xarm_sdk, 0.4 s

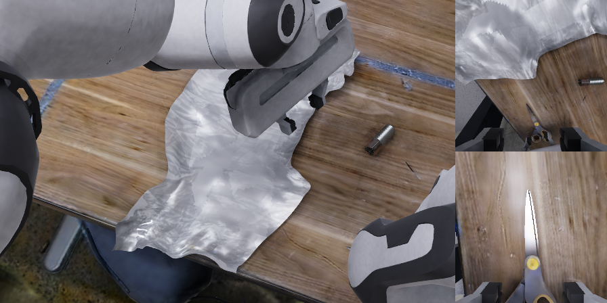R 392 -187 60, 0 0 -100, 99 -13 0, 50. L 480 37 221, -18 -37 -91, 90 -44 0, 45. Camera 51 -12 889, 44 16 -88, 34 -94 0
right.set_servo_cartesian([392.4, -186.7, 60.4, 179.8, 0.2, 82.8])
right.set_gripper_position(541)
left.set_servo_cartesian([480.4, 36.7, 221.4, 179.8, 24.0, 63.7])
left.set_gripper_position(491)

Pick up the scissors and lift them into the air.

right.set_servo_cartesian([394.5, -185.8, 53.5, 180.0, 0.1, 83.6])
right.set_gripper_position(547)
left.set_servo_cartesian([483.2, 29.4, 216.4, 179.8, 25.1, 64.9])
left.set_gripper_position(489)
